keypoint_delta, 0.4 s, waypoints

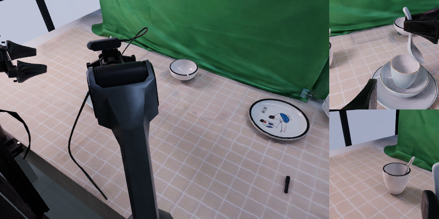R -175 417 701, -27 10 96, 96 -3 27, 14. L -354 377 597, 79 30 54, 57 0 -82, 95. Camera 604, 0 69 73, 100 0 0

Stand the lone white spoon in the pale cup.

R485492506506474503479475496 L500500500502500497497500504
